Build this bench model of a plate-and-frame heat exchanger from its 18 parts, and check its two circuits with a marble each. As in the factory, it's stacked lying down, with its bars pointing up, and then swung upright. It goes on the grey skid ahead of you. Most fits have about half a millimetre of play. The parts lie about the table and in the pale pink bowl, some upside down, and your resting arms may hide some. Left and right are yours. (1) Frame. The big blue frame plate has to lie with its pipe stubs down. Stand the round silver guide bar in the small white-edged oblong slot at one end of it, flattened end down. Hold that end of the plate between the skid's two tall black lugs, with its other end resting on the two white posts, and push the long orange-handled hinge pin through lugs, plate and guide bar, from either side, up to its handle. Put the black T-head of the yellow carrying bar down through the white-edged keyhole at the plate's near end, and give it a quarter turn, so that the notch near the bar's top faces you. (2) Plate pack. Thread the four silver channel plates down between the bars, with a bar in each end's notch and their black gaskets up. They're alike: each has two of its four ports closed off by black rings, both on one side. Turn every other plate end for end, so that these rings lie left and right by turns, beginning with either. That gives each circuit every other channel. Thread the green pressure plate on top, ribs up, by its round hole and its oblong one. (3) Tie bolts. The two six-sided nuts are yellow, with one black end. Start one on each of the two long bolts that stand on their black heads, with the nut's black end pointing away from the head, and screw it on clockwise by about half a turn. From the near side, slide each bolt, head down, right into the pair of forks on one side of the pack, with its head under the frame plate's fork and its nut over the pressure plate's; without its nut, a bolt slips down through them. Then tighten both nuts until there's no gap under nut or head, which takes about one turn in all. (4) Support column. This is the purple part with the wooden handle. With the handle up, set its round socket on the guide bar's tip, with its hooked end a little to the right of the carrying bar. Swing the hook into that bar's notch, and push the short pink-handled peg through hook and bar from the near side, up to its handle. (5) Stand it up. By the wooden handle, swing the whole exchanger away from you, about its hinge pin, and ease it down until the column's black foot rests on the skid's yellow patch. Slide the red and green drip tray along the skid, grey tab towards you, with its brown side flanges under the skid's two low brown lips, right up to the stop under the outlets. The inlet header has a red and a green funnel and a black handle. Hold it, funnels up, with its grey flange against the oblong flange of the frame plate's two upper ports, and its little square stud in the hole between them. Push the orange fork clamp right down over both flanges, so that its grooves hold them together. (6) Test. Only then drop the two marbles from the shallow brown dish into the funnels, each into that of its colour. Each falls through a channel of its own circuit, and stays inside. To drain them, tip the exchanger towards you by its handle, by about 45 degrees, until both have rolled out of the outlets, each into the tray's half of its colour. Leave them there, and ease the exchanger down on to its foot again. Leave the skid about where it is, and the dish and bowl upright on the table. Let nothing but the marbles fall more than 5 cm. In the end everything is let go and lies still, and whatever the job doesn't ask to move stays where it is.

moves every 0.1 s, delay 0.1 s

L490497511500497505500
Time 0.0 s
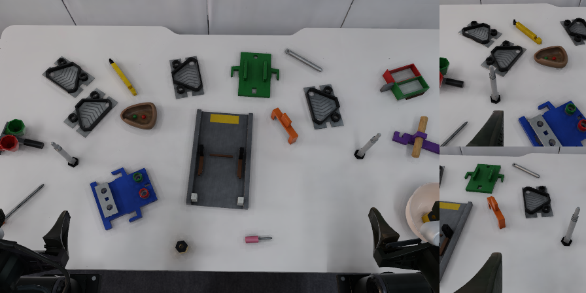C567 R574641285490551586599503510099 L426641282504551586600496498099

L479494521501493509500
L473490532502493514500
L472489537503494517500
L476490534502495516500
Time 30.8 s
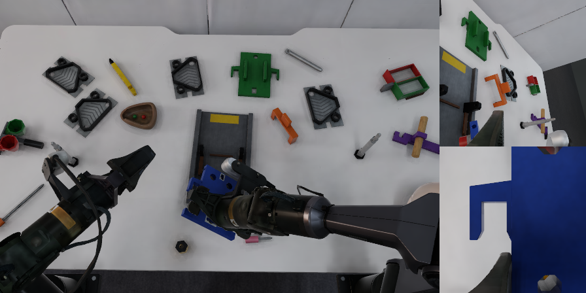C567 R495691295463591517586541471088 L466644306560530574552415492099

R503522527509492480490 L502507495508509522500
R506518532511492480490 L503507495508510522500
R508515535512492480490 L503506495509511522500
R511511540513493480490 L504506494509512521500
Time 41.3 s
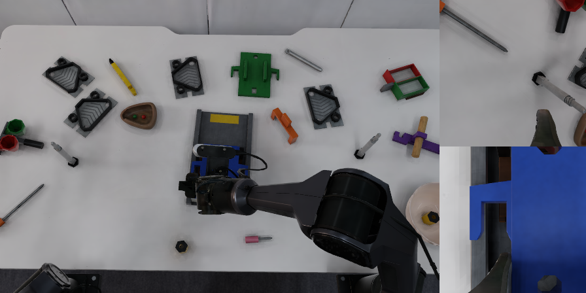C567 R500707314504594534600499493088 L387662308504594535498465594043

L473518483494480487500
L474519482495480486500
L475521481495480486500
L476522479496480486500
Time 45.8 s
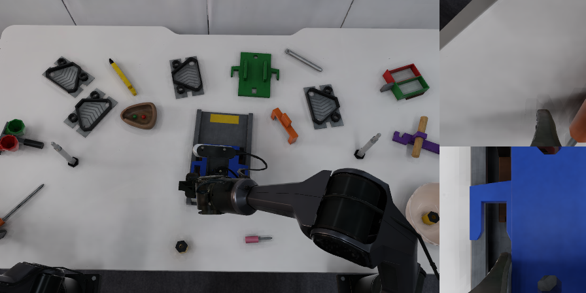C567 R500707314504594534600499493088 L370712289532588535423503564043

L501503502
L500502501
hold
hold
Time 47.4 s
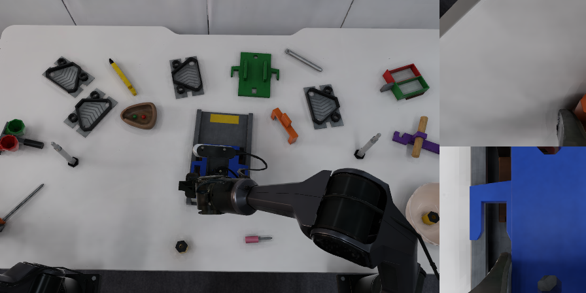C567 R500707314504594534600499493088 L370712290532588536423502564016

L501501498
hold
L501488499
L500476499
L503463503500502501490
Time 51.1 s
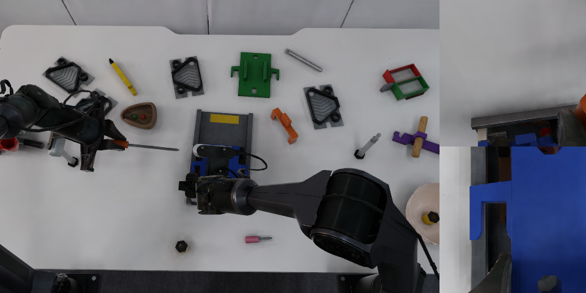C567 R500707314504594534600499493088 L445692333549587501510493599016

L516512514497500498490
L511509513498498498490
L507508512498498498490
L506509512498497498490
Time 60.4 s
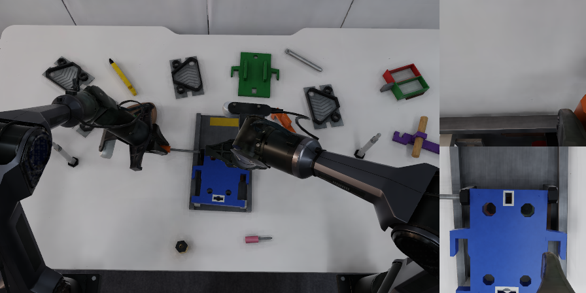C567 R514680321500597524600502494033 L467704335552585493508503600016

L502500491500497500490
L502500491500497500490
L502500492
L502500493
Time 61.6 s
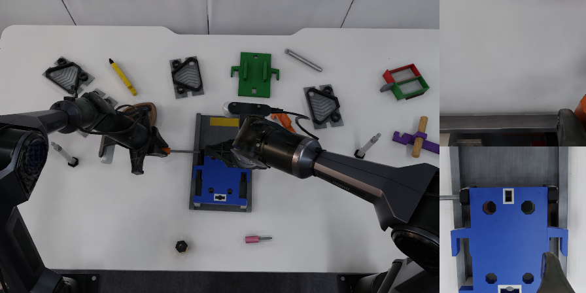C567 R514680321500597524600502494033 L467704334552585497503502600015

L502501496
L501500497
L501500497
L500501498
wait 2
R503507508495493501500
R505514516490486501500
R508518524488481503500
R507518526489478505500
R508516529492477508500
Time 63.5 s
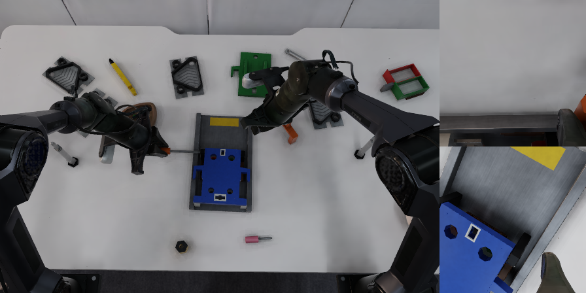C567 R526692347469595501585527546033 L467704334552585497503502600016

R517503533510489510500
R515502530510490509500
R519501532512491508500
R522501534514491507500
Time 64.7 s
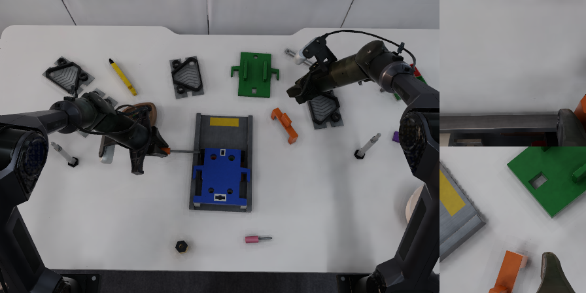C567 R549694375446581525562518576033 L467704334552585497503502600016

R533501530517497499500
R533501529517498499500
R534502529517498498500
R535503529517499498500
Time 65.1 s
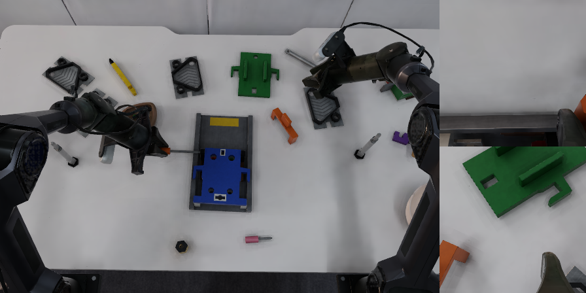C567 R560695384446575537559503580033 L467704334552585497503502600016

R535504529517499497500
R529507528515500497500
R521509526512500497500
R515510523509500497500
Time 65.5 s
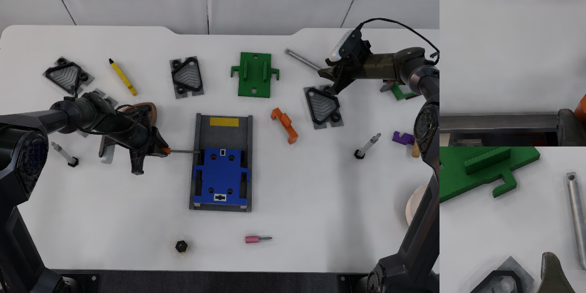C567 R570698393447570549558488580033 L467704334552585497503502600016

R510508517507500498500
R502507513504501499500
R497506511
R496505510
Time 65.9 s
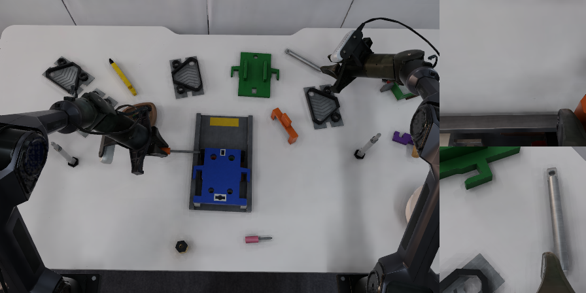C567 R572701397448568552558483580033 L467704334552585497503502600016

R495505508
R493505507
R492505507
R492504507
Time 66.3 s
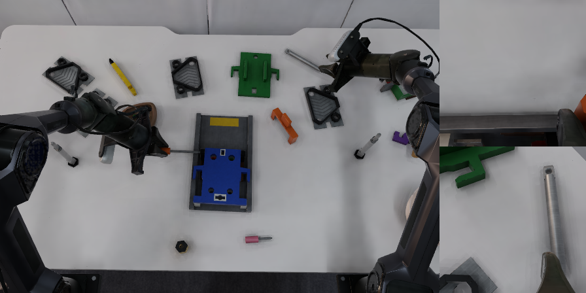C567 R571703399449568552557482580033 L467704334552585497503502600016

R494503506
R495501504
R497500503
R498499502
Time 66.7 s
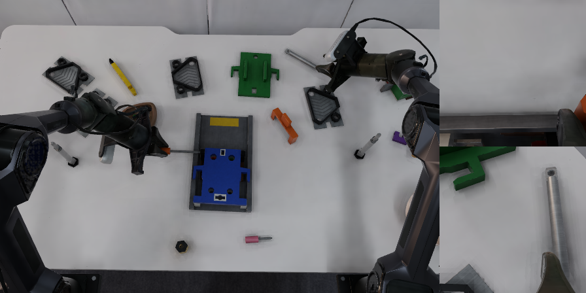C567 R570704400449568552557482580033 L467704334552585497503502600016

R498499502
R498499502
R498499502
R498499502
hold
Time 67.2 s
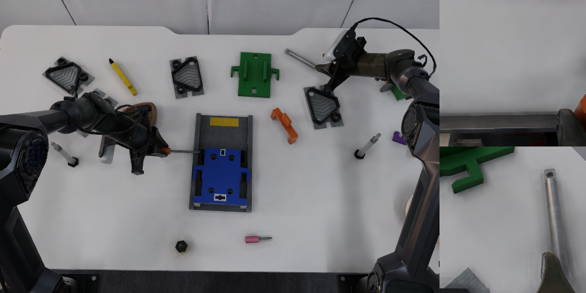C567 R569704401449568553558482579033 L467704334552585497503502600016

hold
hold
hold
R493506506500499501500
R487511510499499502500
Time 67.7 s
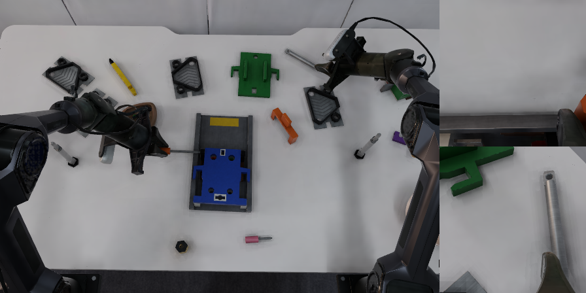C567 R569704401449568553558482579033 L467704334552585497503502600016

R486511509499499502500
R486511507
R489510507499498501500
R491509507
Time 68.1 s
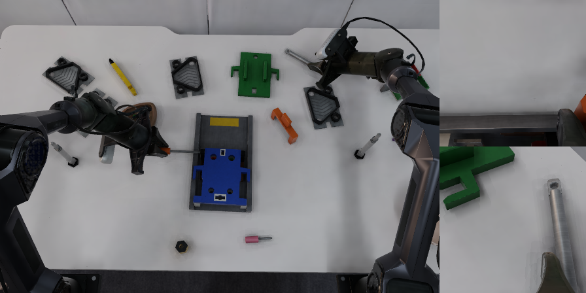C567 R564708405447566553559484579033 L467704334552585497503502600016

R494507504
R494507501
R494506501
R494506502
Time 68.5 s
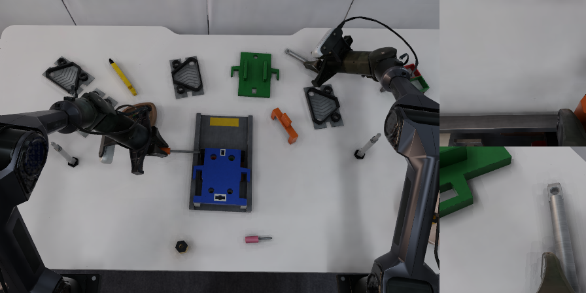C567 R563710407447566553559484579033 L467704334552585497503502600016

R495507503
R495507503
R496505500
R497503498
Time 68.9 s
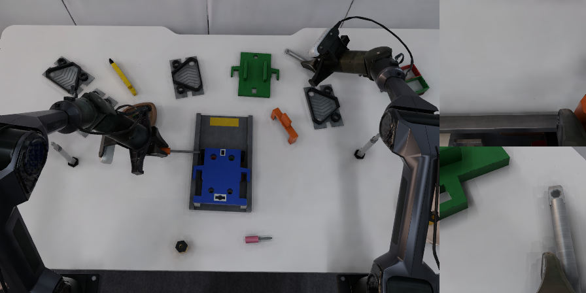C567 R562712409447566553559484579033 L467704334552585497503502600016

R498502497
R498501497
R498501497
R498501497
R499501498
R499500498
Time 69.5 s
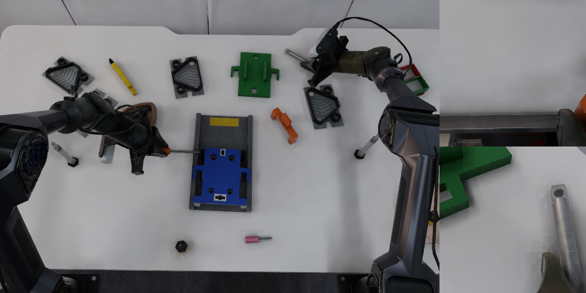C567 R561712409447567552558484580033 L467704334552585497503502600016

hold
hold
hold
R500500500500501500468
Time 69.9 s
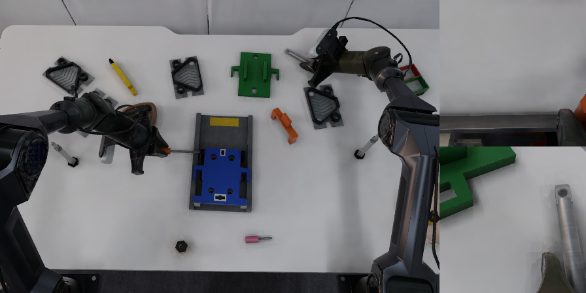C567 R561712408446567551558484580033 L467704334552585497503502600016

R500500500500501500468
R500500500500501500483
R500500500500501500490
R501500500500501500490
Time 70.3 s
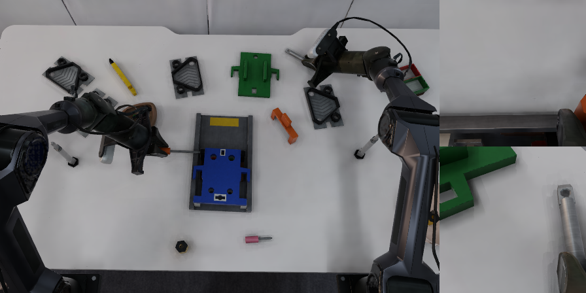C567 R561712408446567551558485580011 L467704334552585497503502600016

R500500500500501500490
hold
hold
hold
hold
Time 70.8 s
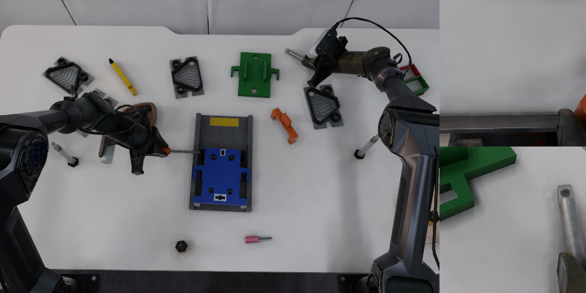C567 R561712408447567552558485580011 L467704334552585497503502600016

R500489499
R500477498
R497465497498501502490
R495455497497502503490
R487456493493506507490
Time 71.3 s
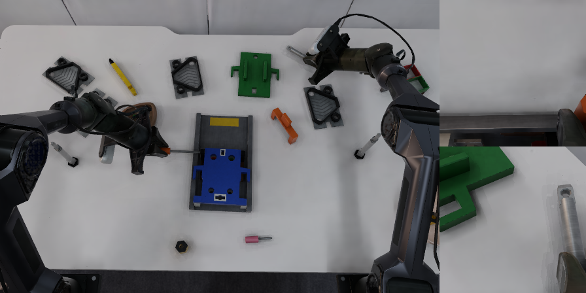C567 R561705408447567552560487579011 L467704334552585497503502600016

R479462489488509510490
R475470487485511512490
R474475486484512513490
R476478485484513513490
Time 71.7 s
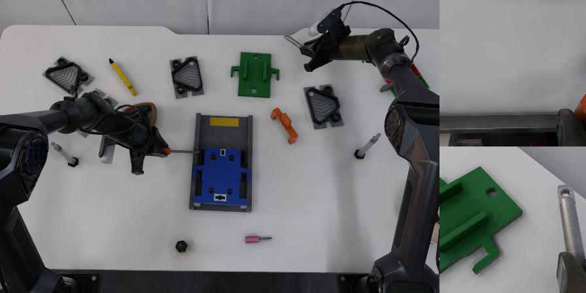C567 R554694405446568549571504571011 L467704334552585497503502600016

R477480485484514513490
R478481485484514512490
R478481485485514512490
R479482485485514511490
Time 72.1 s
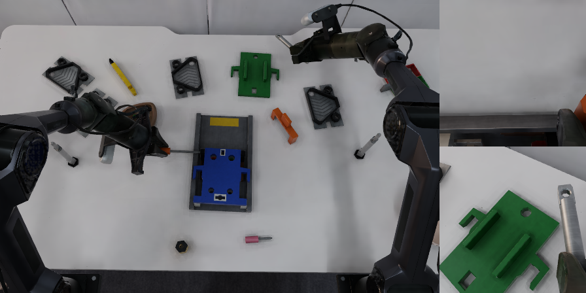C567 R546689400444570545579527556011 L467704334552585497503502600016

R479483485485514511490
R480484485485514511490
R481484485485515511490
R482485484485515511490
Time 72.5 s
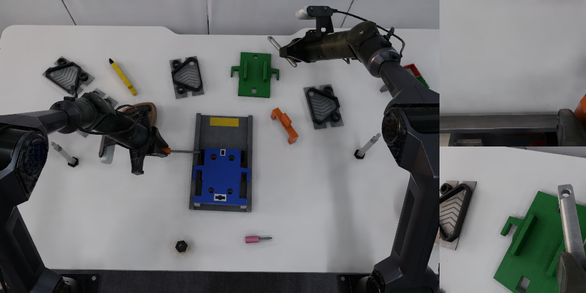C567 R538684394442571541581546535011 L467704334552585497503502600016

R482485484485515510490
R482486484485515510490
R482487484485515509490
R483488484485516509490
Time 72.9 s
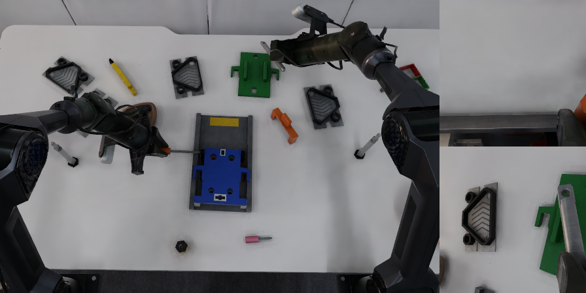C567 R531681388441572538580559512011 L467704334552585497503502600016

R484488484485516509490
R484489483485516509490
R485489483485516509490
R485490482485516509490
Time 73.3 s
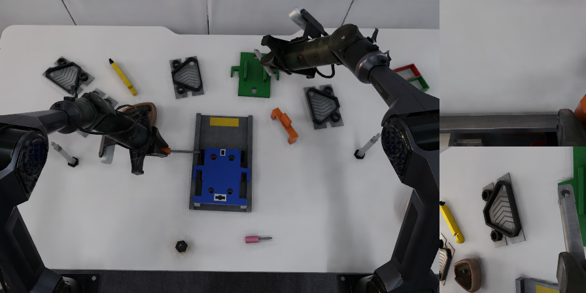C567 R525678381440573534573567486011 L467704334552585497503502600016

R485490482485515509490
R485491481485515509490
R486491481485516508490
R486492481485516508490
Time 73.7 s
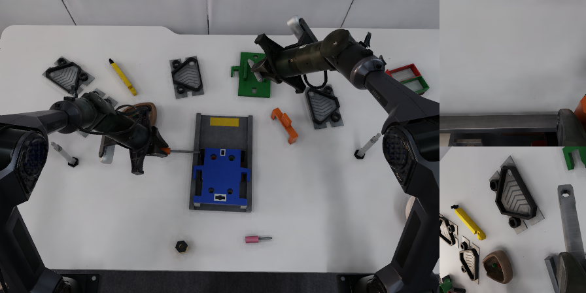C567 R520676374439573531562568461011 L467704334552585497503502600016

R486492481485516508490
R487493480485516508490
R488493480484516508490
R488494480484516508490
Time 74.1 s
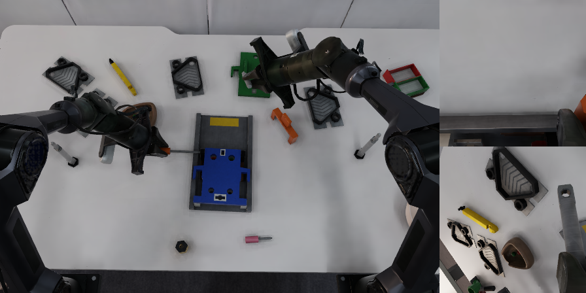C567 R515675366438573528547563438011 L467704334552585497503502600016

R488495479484516507490
R489496479484516507490
R489496479484516507490
R490497479484516507490
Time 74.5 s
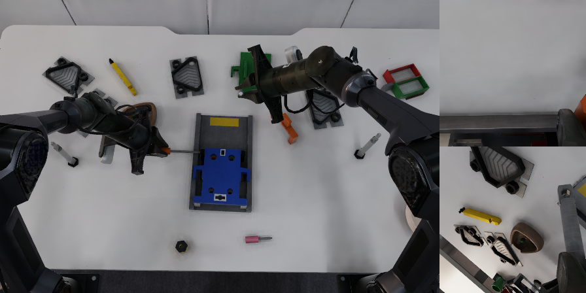C567 R511675358438574525530552420011 L467704334552585497503502600016

R490497478484516507490
R490498478484516507490
R489499478483517507490
R490500478483517507490
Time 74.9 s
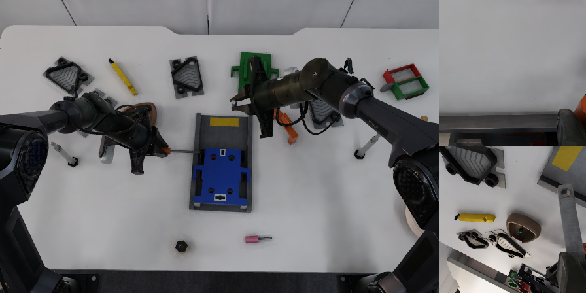C567 R508675349437575521513537408011 L467704334552585497503502600016

R490501478483517507490
R491503477483517507490
R491504477483517507490
R492506479484516506490
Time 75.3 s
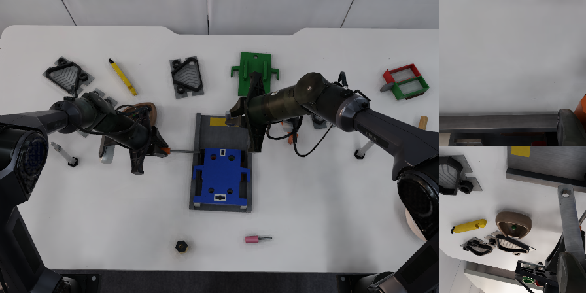C567 R505677341436575518493518402011 L467704334552585497503502600016

R493508482486514505490
R495507486488512504490
R497504493493508503490
R498504497496505502490
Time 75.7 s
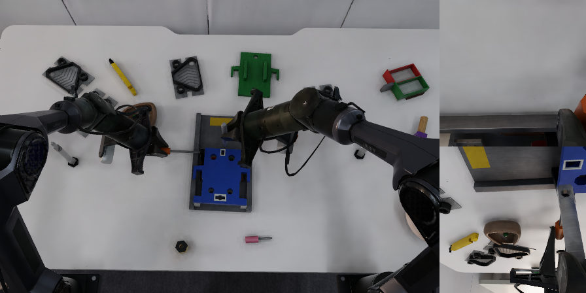C567 R503681334436575516480503402011 L467704334552585497503502600016

R498505500498503502490
R498506500499502501490
R498508500499501501490
R499510499
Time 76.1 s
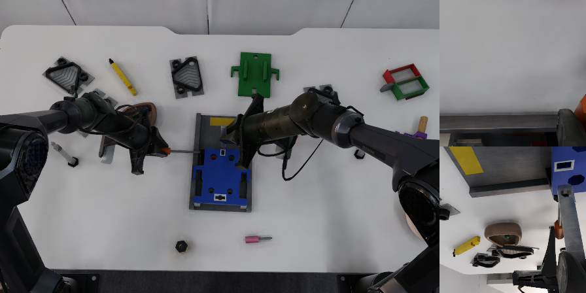C567 R503681334435574517476501403011 L467704334552585497503502600016

R499512499498501500490
R499512499
R499509500
R500506500
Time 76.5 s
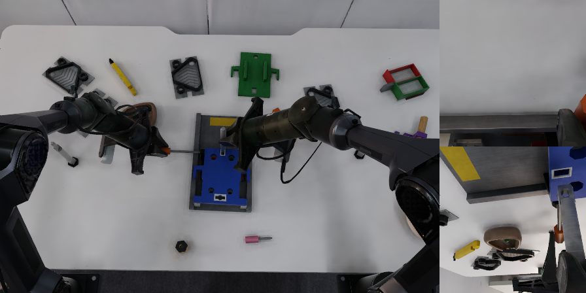C567 R503684333435574517475500403011 L467704334552585497503502600016

R500504501
R500504500
R500504500
R500504501
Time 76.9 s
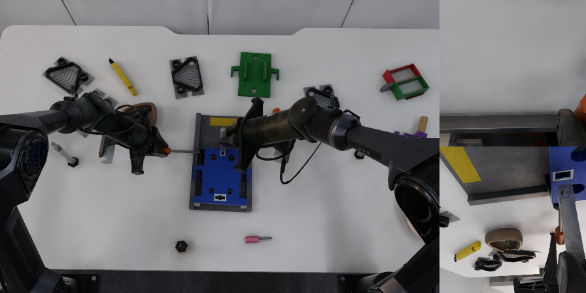C567 R503684334435574517475500403011 L467704334552585497503502600016

R500503501
hold
hold
hold
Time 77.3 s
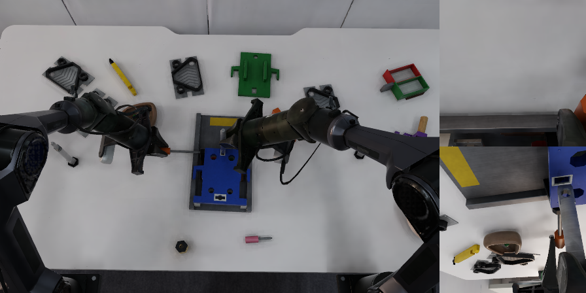C567 R503685333436575516475500403011 L467704334552585497503502600016

hold
R499500500500499501490
R499501500
R499502500500498502490
R499502499
R500503499
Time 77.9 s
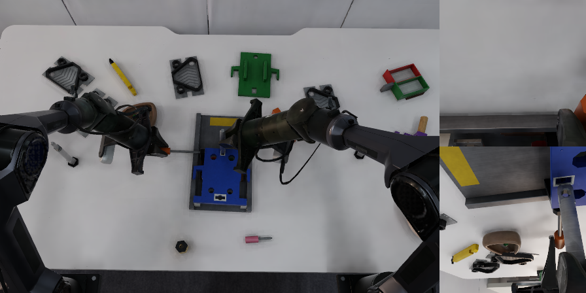C567 R503686334435574516476501403011 L467704334552585497503502600016

R500504498
R500505498
R500506497
R499505497
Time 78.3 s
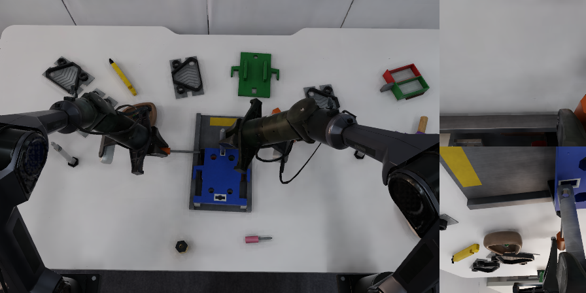C567 R503687334434574516477501403011 L467704334552585497503502600016

R500503496
R500503496
R501503496
R501503496
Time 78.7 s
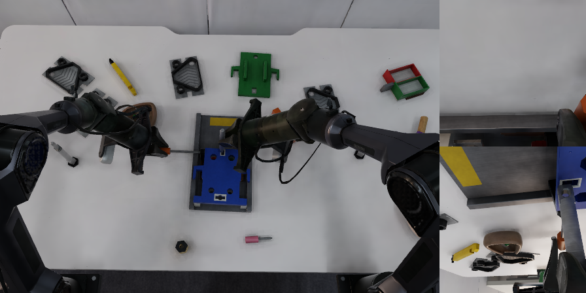C567 R502687334434573517477501403011 L467704334552585497503502600016

R501503496
R500503496
R500503496
R500503496
R500502497
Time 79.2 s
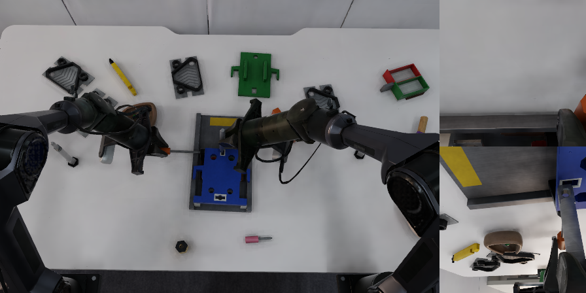C567 R502687334434573517477501403011 L467704334552585497503502600016

R501502497
R501502498
R501502498
R500502499
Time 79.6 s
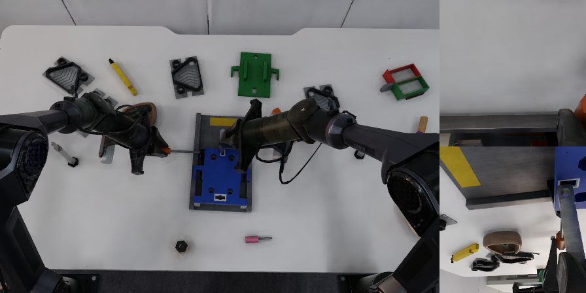C567 R503687334434573516477500403011 L467704334552585497503502600016

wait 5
R500500501
R499499502500501499490
R500499501
hold
R500497501
R500496501
